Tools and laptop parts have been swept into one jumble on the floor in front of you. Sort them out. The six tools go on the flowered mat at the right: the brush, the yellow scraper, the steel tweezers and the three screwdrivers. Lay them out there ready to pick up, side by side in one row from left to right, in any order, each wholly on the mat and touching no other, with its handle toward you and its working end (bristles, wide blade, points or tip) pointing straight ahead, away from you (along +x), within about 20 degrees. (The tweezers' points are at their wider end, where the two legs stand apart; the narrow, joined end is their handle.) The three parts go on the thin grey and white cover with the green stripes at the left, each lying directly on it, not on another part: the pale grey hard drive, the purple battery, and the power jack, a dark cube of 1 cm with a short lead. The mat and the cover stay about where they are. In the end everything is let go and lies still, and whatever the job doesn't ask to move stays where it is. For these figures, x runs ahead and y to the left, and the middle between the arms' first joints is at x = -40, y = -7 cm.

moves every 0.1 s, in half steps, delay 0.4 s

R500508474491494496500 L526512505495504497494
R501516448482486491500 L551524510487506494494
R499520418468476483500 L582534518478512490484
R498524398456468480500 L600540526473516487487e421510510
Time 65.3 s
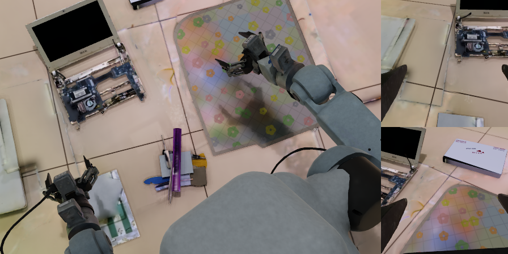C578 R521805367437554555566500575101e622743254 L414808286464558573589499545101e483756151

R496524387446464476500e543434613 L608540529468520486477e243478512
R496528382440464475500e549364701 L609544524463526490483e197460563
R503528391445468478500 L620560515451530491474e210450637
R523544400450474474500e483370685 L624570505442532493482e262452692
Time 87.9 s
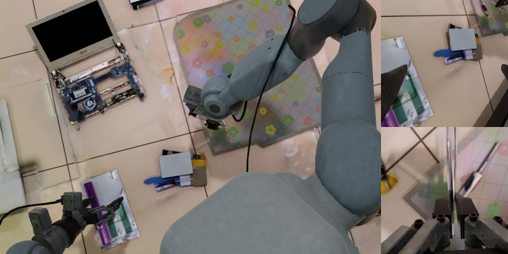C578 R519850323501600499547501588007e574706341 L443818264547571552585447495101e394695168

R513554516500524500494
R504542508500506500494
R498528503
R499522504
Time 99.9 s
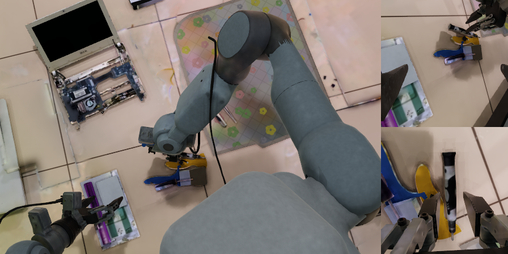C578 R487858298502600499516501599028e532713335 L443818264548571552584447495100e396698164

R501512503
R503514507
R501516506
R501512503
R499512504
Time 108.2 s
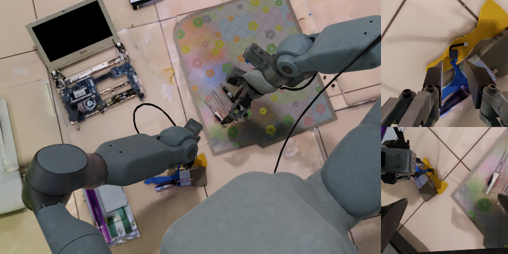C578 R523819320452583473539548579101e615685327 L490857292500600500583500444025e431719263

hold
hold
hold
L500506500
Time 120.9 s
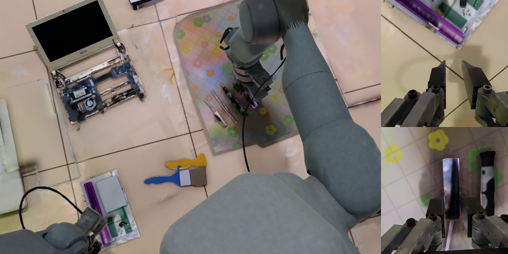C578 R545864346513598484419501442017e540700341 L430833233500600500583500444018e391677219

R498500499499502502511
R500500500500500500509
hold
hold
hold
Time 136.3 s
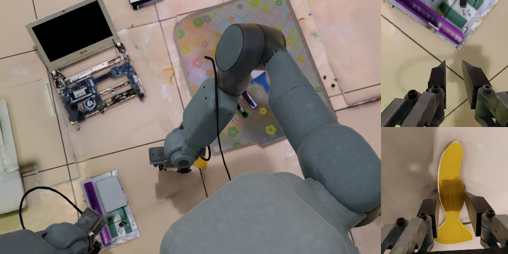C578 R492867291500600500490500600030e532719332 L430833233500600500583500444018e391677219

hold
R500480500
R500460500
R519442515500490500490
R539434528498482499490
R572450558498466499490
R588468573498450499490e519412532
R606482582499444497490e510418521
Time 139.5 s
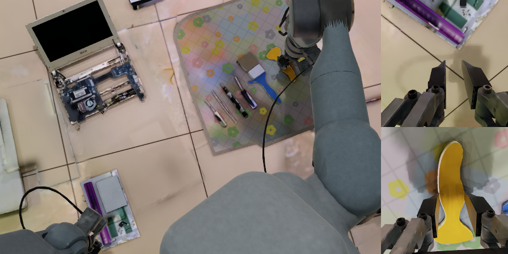C578 R577865372500600500419500442030e562704343 L430833233500600500583500444018e391677219

hold
R497500501500500500514
R499500502500500500511
R499500502500500500509
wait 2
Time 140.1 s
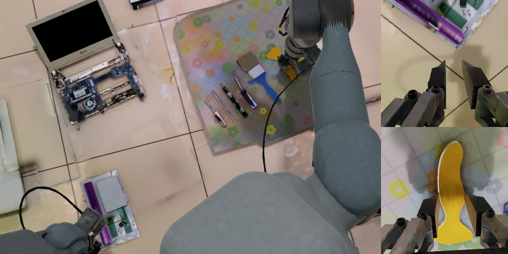C578 R577865372500600500419500442030e563704343 L430833233500600500583500444018e391677219

hold
hold
R503476502
R507452504
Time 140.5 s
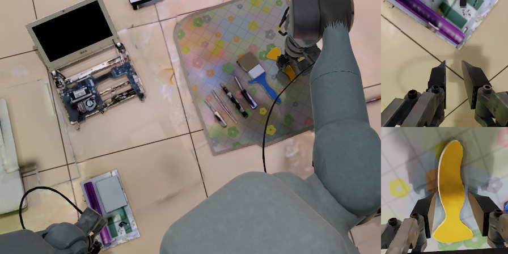C578 R577865372500600500419500442040e563702343 L430833233500600500583500444018e391677219

R515422503
R520406499e558398510
R517402499e573396503
R507406497
R499426494
R509444494e555446486
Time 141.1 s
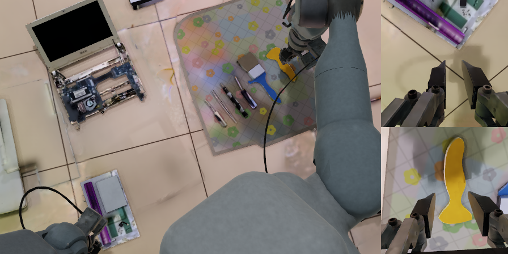C578 R579851375501600501420501441040e566691345 L430833233500600500583500444018e391677219

R509472489e548474489
R497492491
R492500490
R498502492
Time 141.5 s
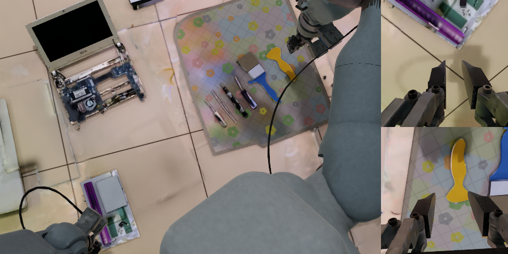C578 R581835376501600500419501441040e576676344 L430833233500600500583500444018e391677219

R500500493
R500500493
R501500496
hold
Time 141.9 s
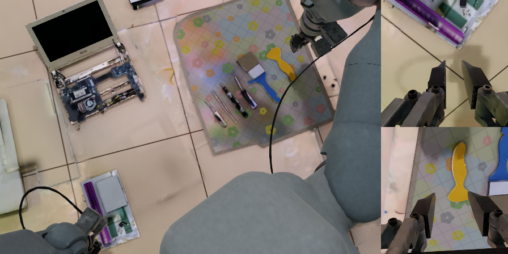C578 R581834376500600500418500442040e580673343 L430833233500600500583500444018e391677219

hold
hold
hold
hold
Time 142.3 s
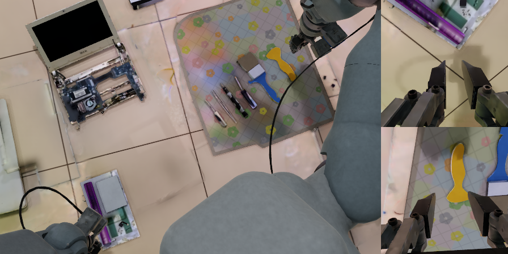C578 R581834375500600500419500442040e580673343 L430833233500600500583500444018e391677219

hold
hold
hold
hold
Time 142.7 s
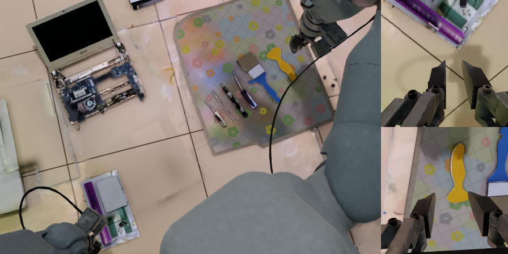C578 R581834375500600500419500442040e580673343 L430833233500600500583500444018e391677219

hold
hold
hold
hold
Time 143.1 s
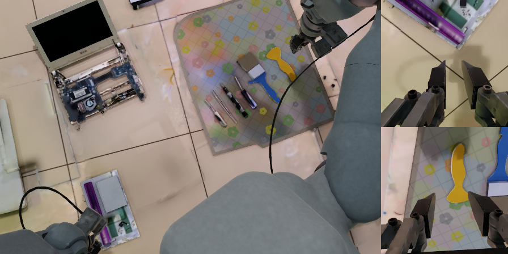C578 R581834375500600500419500442040e580673343 L430833233500600500583500444018e391677219

done
